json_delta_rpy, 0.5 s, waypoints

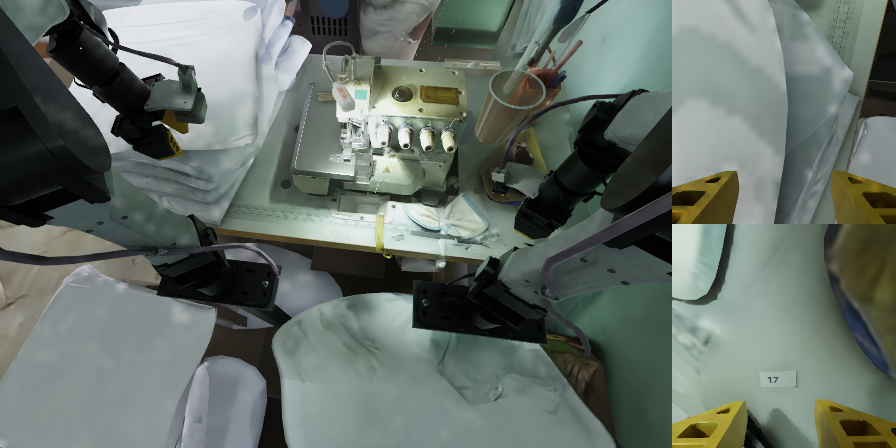R 178 -330 35, -3 -1 -100, 85 -53 -2, 33. L 207 309 161, 3 -24 -97, -99 -15 1, 46. Camera -110 -21 581, 40 9 -91, 12 -99 -4

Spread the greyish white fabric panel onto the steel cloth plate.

{"right": {"position": {"x": 0.0, "y": 0.0, "z": -4.0}, "rotation": {"roll": 0.1, "pitch": 0.3, "yaw": -0.4}}, "left": {"position": {"x": -1.7, "y": -2.2, "z": -28.0}, "rotation": {"roll": -0.4, "pitch": 0.1, "yaw": -0.1}, "grip": 0.47}}
